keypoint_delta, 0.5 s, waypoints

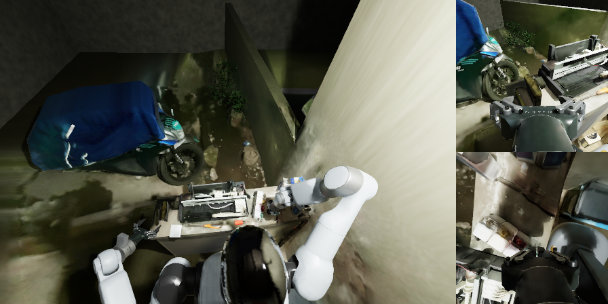R 278 1129 407, -14 99 4, 34 8 -94, 5. L -403 1091 337, 29 57 77, 94 -1 -35, 102. Camera 1226, 2 79 62, 100 -3 0

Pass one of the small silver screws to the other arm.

R484495500504502491486498497 L500500500
